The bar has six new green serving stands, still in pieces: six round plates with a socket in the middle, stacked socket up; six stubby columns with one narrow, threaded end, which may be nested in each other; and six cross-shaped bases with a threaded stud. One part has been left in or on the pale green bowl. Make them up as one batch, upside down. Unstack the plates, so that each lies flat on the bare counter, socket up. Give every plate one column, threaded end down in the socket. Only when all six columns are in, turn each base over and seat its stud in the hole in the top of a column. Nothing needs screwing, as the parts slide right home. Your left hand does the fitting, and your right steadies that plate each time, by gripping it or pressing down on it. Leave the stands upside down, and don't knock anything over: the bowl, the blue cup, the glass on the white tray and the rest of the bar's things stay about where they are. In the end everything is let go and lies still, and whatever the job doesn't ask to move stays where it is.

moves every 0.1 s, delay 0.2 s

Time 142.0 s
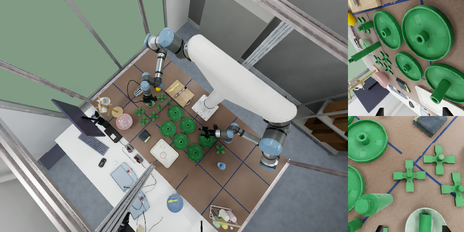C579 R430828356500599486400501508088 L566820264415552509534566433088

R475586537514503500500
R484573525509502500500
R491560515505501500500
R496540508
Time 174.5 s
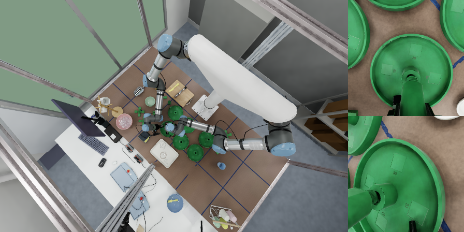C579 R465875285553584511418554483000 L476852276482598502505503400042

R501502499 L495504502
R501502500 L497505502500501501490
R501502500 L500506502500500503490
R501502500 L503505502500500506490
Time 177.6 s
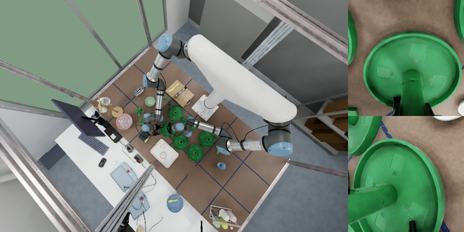C579 R465876284553584510418554483000 L480859277456590500504502400052

R497488500 L512448501506496504500
R493472502500500500540 L521436501522487510528
R489458503500499501540 L529428503536480517528
R486447521498497506540 L536423505551475520528
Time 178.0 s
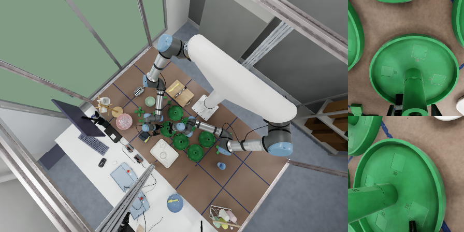C579 R465873284553584511418554483000 L483849278453588504508509401060

R487440538496495510540 L542419507562472521528
R487438557494493515540 L547416508570476517514
R487437571493492519540 L551413508575480514500
R487436580492491521540 L555410508578488507500
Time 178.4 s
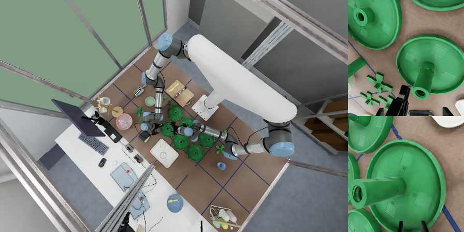C579 R462860292547588510415548479040 L492831280435570531523556421088

R487435584492490522540 L558408508579495503500
R487435586492490523536 L557411509575504497500
R487435587492489523521 L555416510569511493500
R487435587492489523510 L537437515552512493500
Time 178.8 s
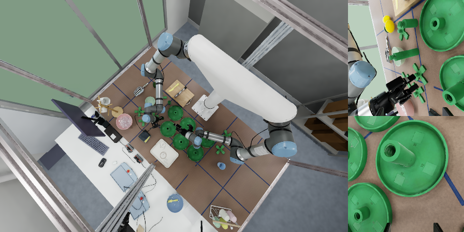C579 R459845311529595507410530469079 L505809282429536561525593474088

R487435586492489523508 L518456520535511494500
R489456578493491521500 L506474517520508496500
R490476570494492519500 L500486512510505498500
R494498550495494514500 L498492507505502499500
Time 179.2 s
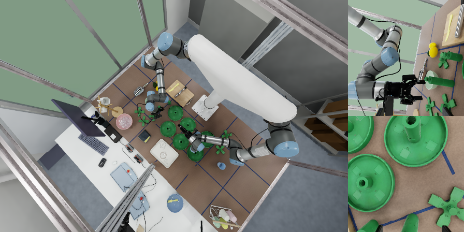C579 R456831331510599503409511459088 L511797286437515576529596505088

R496512532497496509500 L498495504
R498513517498498505500 L498496502
R499511509499499503500 L498497501
R500506504 L498497501
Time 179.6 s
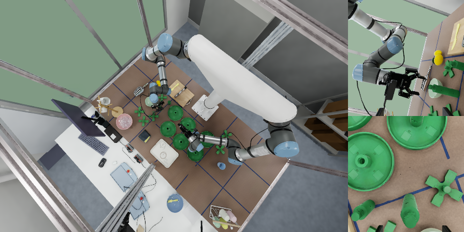C579 R455832340501600500410501456088 L511796287438513577530595508088

R500503502 L499498501
hold
hold
hold
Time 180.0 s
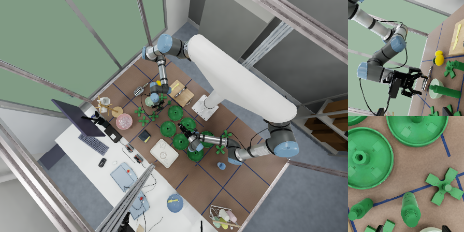C579 R455833341500600500410500456088 L511795287438513577530595508088

hold
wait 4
R500508500500500500472
R500516500500500500472
R500529501500500500472
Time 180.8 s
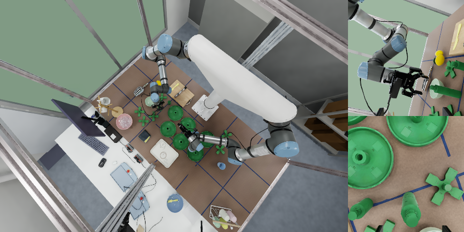C579 R455833341500600500410500455088 L511795288438513577530595508088

R499540501
R499544501500500500486
R499544501
R499536501
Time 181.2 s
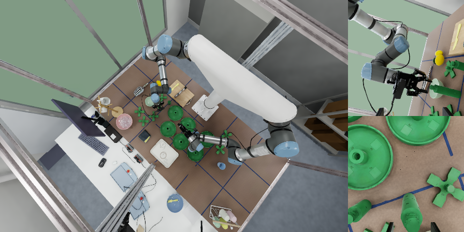C579 R455840341500600500411500455060 L511795287438513577530595508088

R499528501
R500518501
R500511501
R500506500500500500460
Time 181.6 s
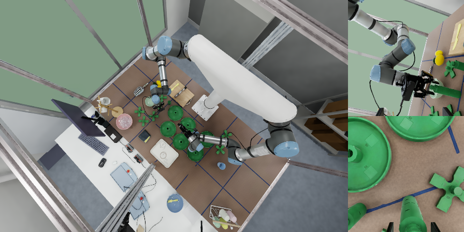C579 R455848342500600500411500455060 L511795287438513577530595508088

R499503500500500500460
R499502500500500500460
hold
R500494500500500500460
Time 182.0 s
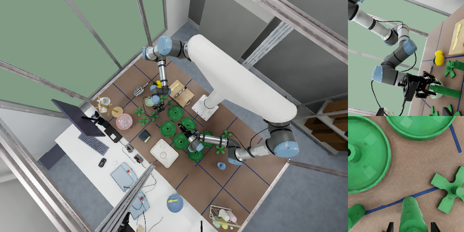C579 R455849342500600500411500455043 L511795287438513577530595508088

R500488501500500500460
R500481501501500500460
R500474500500500500460
R501468500
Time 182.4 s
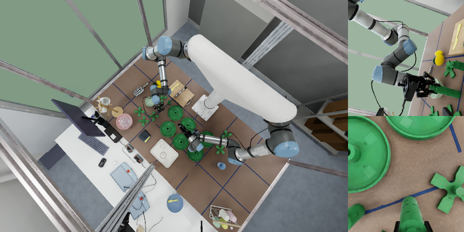C579 R455848342500600500411499455041 L511795287438513577530595508088

R501463499
R512455491490500497490
R522449484480501495490
R538444473465502492490
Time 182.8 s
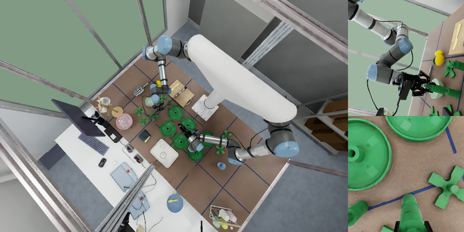C579 R456840341500600498411499455041 L511795287438513577530595508088

R551442465453503490490
R561440459445503488490
R567438456439503487490
R570436454436503485490
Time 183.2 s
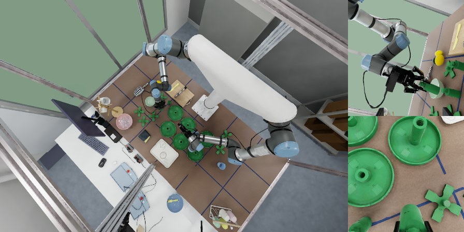C579 R464829334504595470410491458041 L511795287438513577530595508088

R572433454434503484490
R572433455433503484490
R571432456433504483490
R565436459438504484490
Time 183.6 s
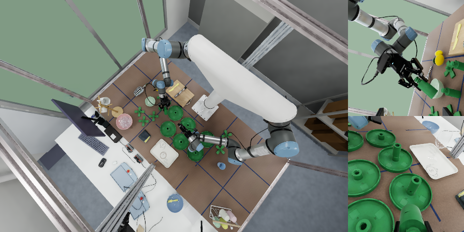C579 R481815322512566426408479467041 L511795287438513577530595508088

R559442461443504485490
R545457464458504488490
R532471466471503492490
R519484475483502495490
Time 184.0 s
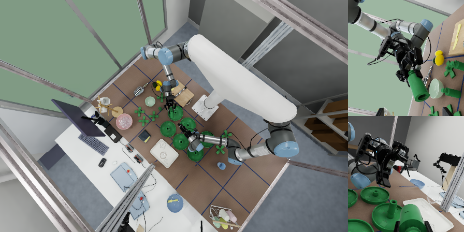C579 R497800311515519403405476480041 L511795287438513577530595508088

R511491483491501497490
R506495490495500499490
R503497494
R502498497
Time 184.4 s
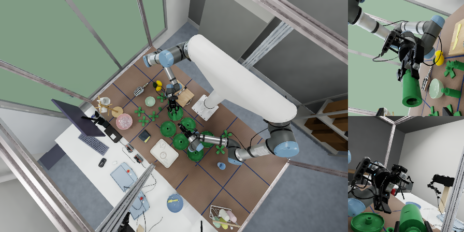C579 R501797305514505401404478485041 L511795287438513577530595508088

R501499498
hold
hold
hold
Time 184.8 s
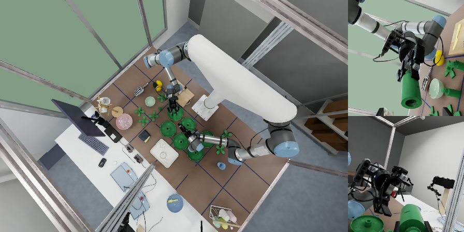C579 R501797305514504401404478485041 L511795287438513577530595508088

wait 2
L494501506500500500472
L488502513499500501472
L480504522499500501472
L474506529
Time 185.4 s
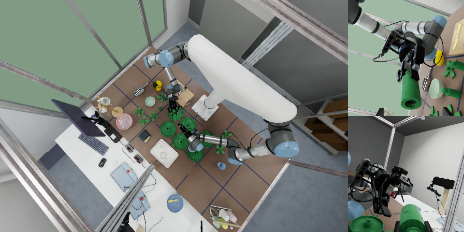C579 R501796305514503401404478485041 L510795288438513577530595508088

L472506532499500500487
L473506532
L478505526
L483504520
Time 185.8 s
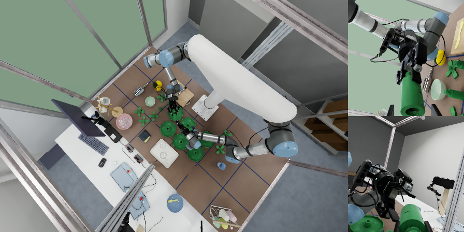C579 R501796305514504401404478485041 L504797296438513577529595507060

L489503513
L493502508
L496502504500500500460
L498501502500500500460
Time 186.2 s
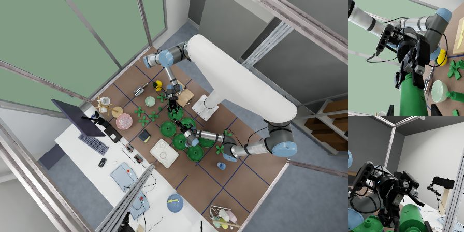C579 R501796305514504401404478485041 L501797300438513577529595507060

L499501501500500500460
hold
L501500499500500500460
L501500499500500500460
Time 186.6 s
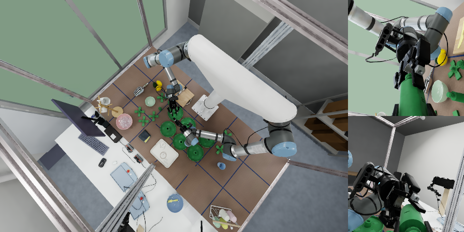C579 R501796305514504401404478485041 L500798300438514577529595507042

R500499500500500500521 L501500499500500500460
R500499500500500500521 L501500499500500500460
R500499500500500500521
R500499500500500500521
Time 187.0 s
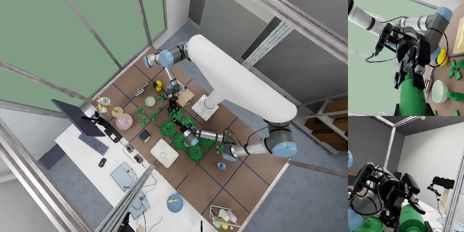C579 R501796305514504401404478485042 L500798300438514577529595507042

R499500507500500500518 L502500490
R497500515 L503501481
R498504530502501499460 L507505479506496489490
R498507542503502499460 L510510478512492478490
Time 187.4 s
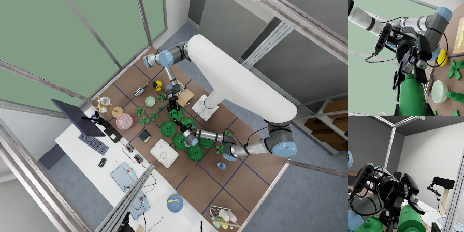C579 R501796306515504401404478485062 L500798299438513577530595507042

R515527535509506497460 L516516484521486460490
R530546523514510495490 L519521490529480446490
R546563510520514493460 L523525494535475436490
R556576500523516492468 L526528498539471430490
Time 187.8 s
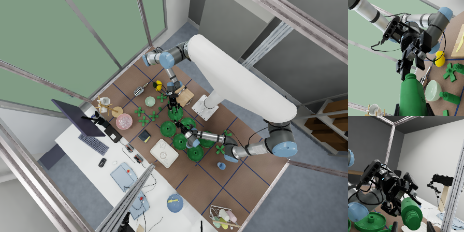C579 R504802314511510401403481487027 L504801295435521574554581524042

R562582495525517492478 L527530499541466428490
R565585493526517492478 L528531499541463428490
R567586493526517492490 L529531499541459429490
R567588493527518492500 L529531499540456430490
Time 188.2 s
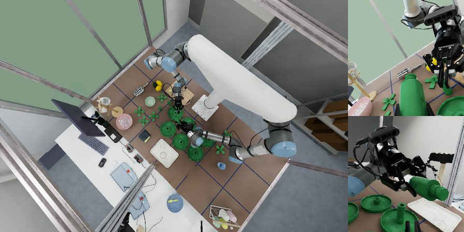C579 R519821313499530405400490498001 L510807294435538566575526561042

R568588492527518492500 L530531499539453431490
R567588492527518491500 L530531499538450432490
R563588491525517492500 L530532499537446434490
R560589489524517492500 L530532499535443436490
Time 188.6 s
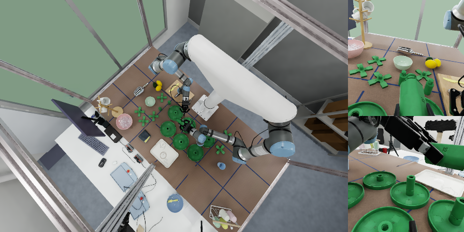C579 R533840311490549413400496509000 L515814294438554558550470581042

R544583486518512494500 L531532499532439438490
R528577482513509496500 L531532499530437440490
R515561484507505498500 L531531499527434442490
R505546486504503499500 L531531499525432444490
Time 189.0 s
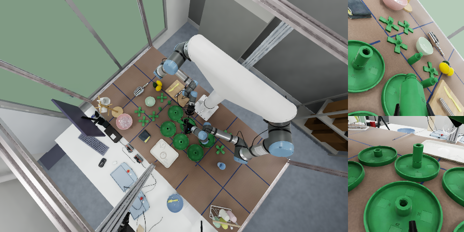C579 R546860308484564425402500521000 L522822293447571547484437576042

R502530491 L532531499521429446490
R500517495 L531531499519427448490
R500509497 L531530500515424451490
R499505498 L531530500511423452490
